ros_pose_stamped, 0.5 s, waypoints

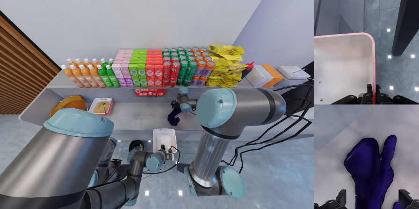R 539 -199 51, -1 0 -100, -64 -77 1, 87. L 137 -56 64, 22 -25 -94, -97 0 -22, 6. Camera 82 4 877, 54 0 -84, 0 -100 0
right_pose: {position: {x: 0.5391, y: -0.1993, z: 0.0509}, orientation: {x: 0.940, y: -0.340, z: -0.006, w: 0.001}}
right_gripper: {position: 0.0873}
left_pose: {position: {x: 0.1373, y: -0.0561, z: 0.0635}, orientation: {x: 0.687, y: -0.707, z: 0.168, w: 0.011}}
left_gripper: {position: 0.0055}

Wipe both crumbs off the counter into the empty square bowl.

right_pose: {position: {x: 0.4898, y: -0.2502, z: 0.1558}, orientation: {x: 0.941, y: -0.339, z: -0.004, w: 0.000}}
right_gripper: {position: 0.0876}
left_pose: {position: {x: 0.2869, y: 0.0265, z: 0.1075}, orientation: {x: 0.687, y: -0.706, z: 0.170, w: 0.012}}
left_gripper: {position: 0.0002}
